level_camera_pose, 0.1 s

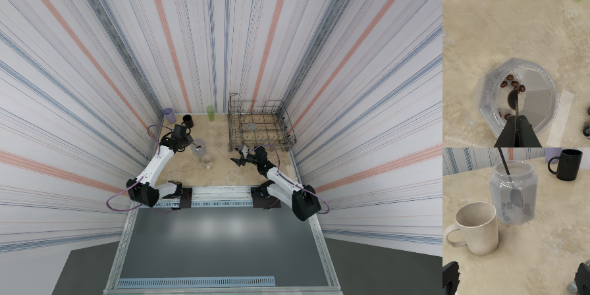R 82 776 388, -87 28 41, 43 1 90, 80. L -226 732 471, 7 80 60, 85 -37 39, 3. Camera 954, -1 87 49, 100 1 0
R521694347413528541543501590080 L443683368507580560585463539003

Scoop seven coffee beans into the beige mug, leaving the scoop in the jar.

L443683367492582557575468558000
